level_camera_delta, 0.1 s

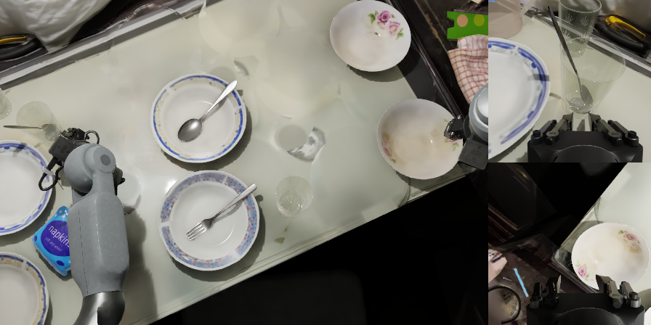R 444 1018 352, 24 96 17, -89 14 44, 57. L -440 1222 432, -53 71 47, 52 -17 84, 25. Camera 1249, 0 96 29, 100 0 0

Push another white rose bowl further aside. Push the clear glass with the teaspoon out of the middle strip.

R503495493500500500499 L474501518499493500499
